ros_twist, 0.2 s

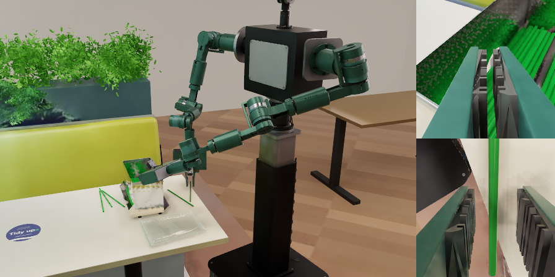R 332 -188 24, 0 0 -100, 86 -51 0, 23. L 610 -82 169, 30 -85 -44, -94 -34 0, 5. Base. Camera 1219 1362 896, -50 -79 -34, -84 54 0

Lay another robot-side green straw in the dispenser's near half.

right_twist: {linear: {x: 0.004, y: 0.000, z: -0.014}, angular: {x: 0.01, y: -0.01, z: 0.00}}
right_gripper: {position: 0.023}
left_twist: {linear: {x: 0.000, y: 0.000, z: 0.000}, angular: {x: 0.00, y: 0.00, z: 0.00}}
left_gripper: {position: 0.003}
cmd_vel: {linear: {x: 0.000, y: 0.000}, angular: {z: 0.00}}
